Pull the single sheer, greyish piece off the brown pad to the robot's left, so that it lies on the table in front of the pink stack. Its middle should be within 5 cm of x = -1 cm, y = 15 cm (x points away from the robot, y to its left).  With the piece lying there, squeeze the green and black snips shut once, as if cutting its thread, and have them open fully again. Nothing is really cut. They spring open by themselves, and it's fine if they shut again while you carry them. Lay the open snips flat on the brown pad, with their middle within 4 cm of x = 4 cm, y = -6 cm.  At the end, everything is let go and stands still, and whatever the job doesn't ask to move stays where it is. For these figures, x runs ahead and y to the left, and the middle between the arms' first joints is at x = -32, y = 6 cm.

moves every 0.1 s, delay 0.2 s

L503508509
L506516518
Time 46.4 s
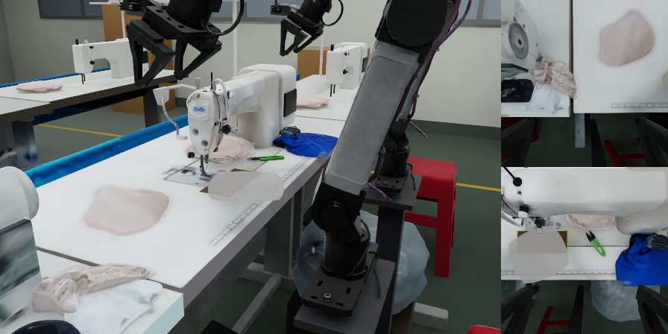C519 R524526541456587520541500591090 L468525417455587519542502591090

L511529534500500500489
L512534544501498502489
L512538551502496504486
L508539553503493505492
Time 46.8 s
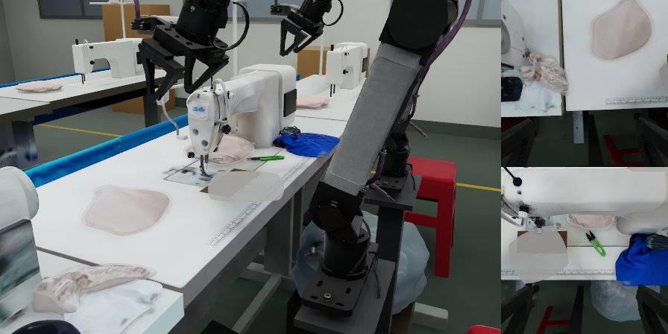C519 R524526541456587520541500591090 L473535426461590519547502588080

L506539553503491505488
L503538555504490506492
L503541556504490505488
L504543557504490505492
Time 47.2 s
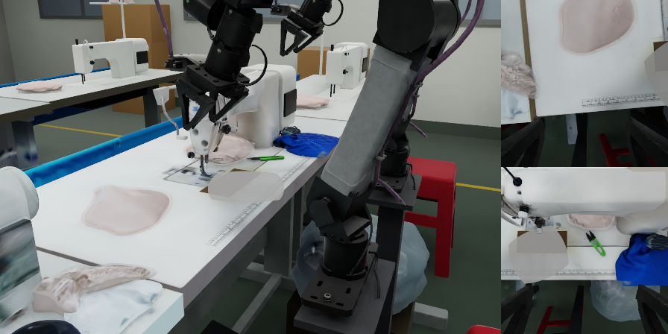C519 R524526541456587520541500591090 L480550444462590519549503587065

L505543558505491505487
L505542559505491505491
L505543560506492505488
L506544560505492504492
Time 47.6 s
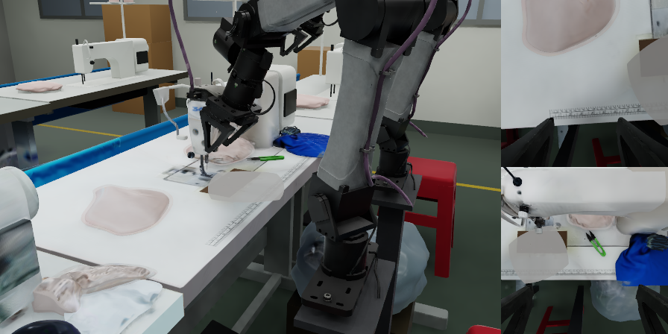C519 R524526541456587520541500591090 L486566462461591517547504588049

L507543558505493504488
L508540557505493504492
L503525551507494504493
L500515543508494505500
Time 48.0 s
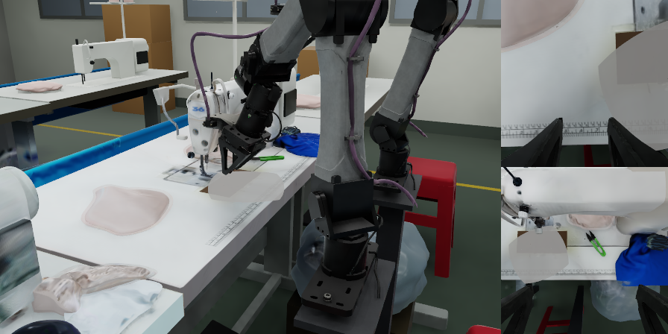C519 R524526541456587520541500591090 L491584478461591514546506589034

L495503527507495504500
L494498515504496504500
L494496507502497503500
L495496505501498503500
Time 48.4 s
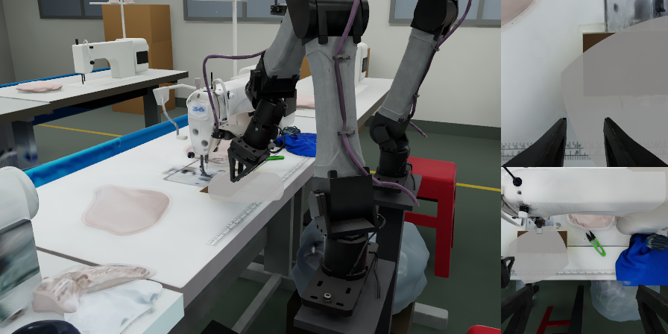C519 R524526541456587520541500591090 L492589488460590518543501590031

L495497504501498503500
L496498503501498503500
L497498503
L498499502
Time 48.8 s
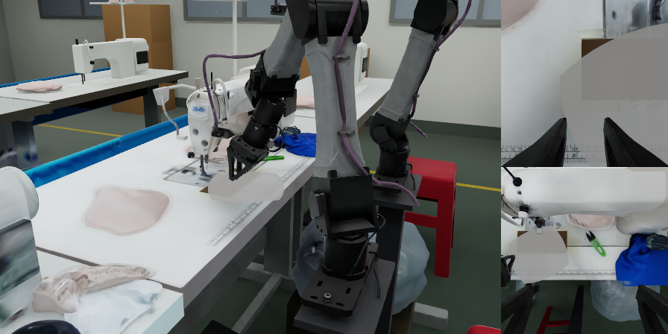C519 R524526541456587520541500591090 L492588489458589518542501591031

hold
hold
hold
hold
